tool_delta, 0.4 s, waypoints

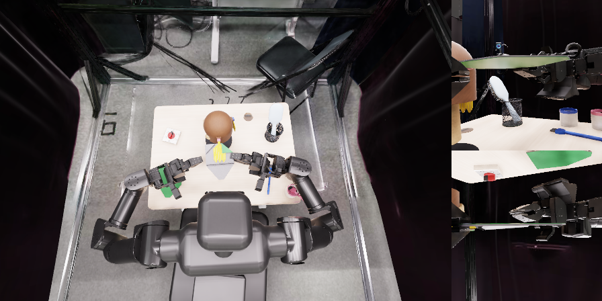R 45 1069 350, -97 0 25, 0 -100 1, 2. L -114 1092 340, 92 -5 39, 2 100 7, 0. Camera 1270, 1 94 33, 100 -1 0

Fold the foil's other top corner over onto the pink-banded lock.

R500500499500500500498 L481507511481457493500
